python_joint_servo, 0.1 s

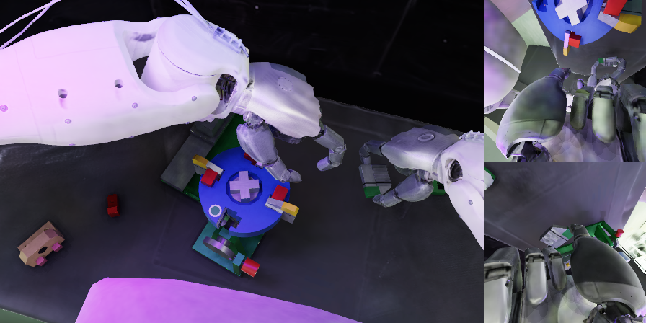R joints 78 -54 8 89 -111 30 8, 485 -167 131, -11 15 -98, -95 -31 6, 57, tips -51 -60 202, -50 -129 203, -21 -75 99, -2 -79 92, 15 -87 82. L joints 113 -35 -23 92 -80 11 25, 412 -34 280, -28 -35 -89, 62 -77 10, 27, tips -46 79 197, -44 114 198, -20 75 102, 0 77 96, 19 83 84. Camera 187 3 796, 38 9 -92, 24 -97 0
right.servo_j([1.356, -0.938, 0.142, 1.560, -1.942, 0.524, 0.148])
right.gripper.move(0.057)
right.move_thumb(-0.051, -0.060, 0.202)
right.move_index(-0.050, -0.129, 0.203)
right.move_middle(-0.021, -0.075, 0.099)
right.move_ring(-0.002, -0.079, 0.092)
right.move_little(0.015, -0.087, 0.082)
left.servo_j([1.970, -0.619, -0.410, 1.604, -1.391, 0.187, 0.442])
left.gripper.move(0.027)
left.move_thumb(-0.046, 0.079, 0.197)
left.move_index(-0.044, 0.114, 0.198)
left.move_middle(-0.020, 0.075, 0.102)
left.move_ring(0.000, 0.077, 0.096)
left.move_little(0.019, 0.083, 0.084)

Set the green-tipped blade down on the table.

right.servo_j([1.367, -0.950, 0.162, 1.567, -1.897, 0.557, 0.151])
right.gripper.move(0.014)
left.servo_j([1.958, -0.623, -0.403, 1.602, -1.407, 0.143, 0.451])
left.gripper.move(0.029)
left.move_index(-0.044, 0.114, 0.197)
left.move_ring(0.000, 0.077, 0.095)
